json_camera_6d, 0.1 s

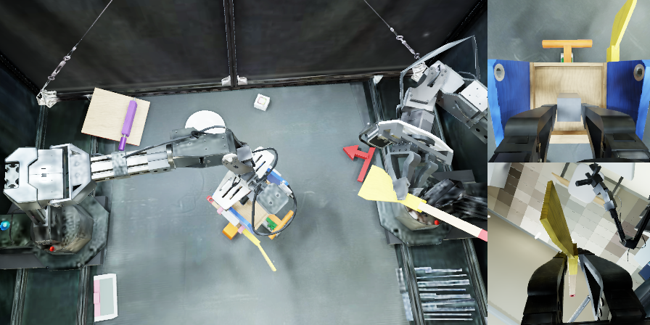R 271 56 585, -30 94 -13, 85 33 41, 12. L 17 72 812, 22 48 85, -67 71 -22, 28. Camera 981, -1 -32 -95
{"right": {"position": [0.271, 0.056, 0.585], "rotation": [-0.429, -0.018, 0.903, 0.851, 0.328, 0.410], "gripper": 0.012}, "left": {"position": [0.017, 0.072, 0.812], "rotation": [0.704, 0.524, -0.479, -0.674, 0.706, -0.219], "gripper": 0.028}}

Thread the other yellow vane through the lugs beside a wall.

{"right": {"position": [0.280, 0.056, 0.599], "rotation": [-0.604, -0.117, 0.788, 0.786, 0.076, 0.614], "gripper": 0.000}, "left": {"position": [0.017, 0.072, 0.812], "rotation": [0.705, 0.523, -0.479, -0.673, 0.706, -0.220], "gripper": 0.000}}
